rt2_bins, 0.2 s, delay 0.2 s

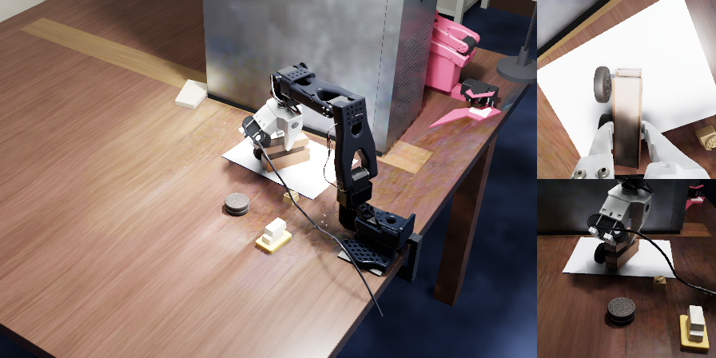R 229 -102 60, 8 -15 -99, -87 47 -14, 25. Camera -382 822 833, 45 -65 -62, -82 -57 0

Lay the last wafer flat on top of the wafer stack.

0 128 129 124 128 127 128 210
